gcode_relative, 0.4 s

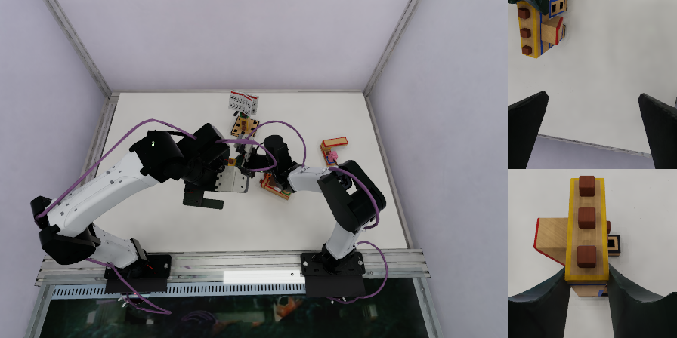R 314 13 106, 30 91 -29, 95 -32 0, 31. L 171 74 259, 22 -31 -93, -95 15 -27, 85. Camera -154 -36 928, 48 -3 -88, -2 -100 2

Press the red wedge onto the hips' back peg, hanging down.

T1 G91 G1 X1.4 Y0.2 Z2.7 A0.2 B-0.6 C0.0 S53.1
T2 G91 G1 X0.0 Y0.0 Z0.0 A0.0 B0.0 C0.0 S85.8
